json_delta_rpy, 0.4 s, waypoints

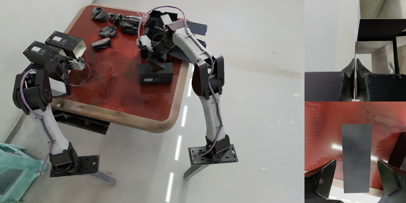R 446 -76 147, 5 62 -78, 100 -3 5, 87. L 553 424 148, 100 9 -2, -2 1 -100, 2. Camera -166 -35 861, 48 -2 -88, -8 -100 -2

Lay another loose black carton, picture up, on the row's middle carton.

{"right": {"position": {"x": 0.0, "y": 0.0, "z": -0.1}}, "left": {"position": {"x": 0.6, "y": -2.5, "z": -4.6}, "rotation": {"roll": -0.1, "pitch": -0.1, "yaw": -0.1}, "grip": 0.00}}
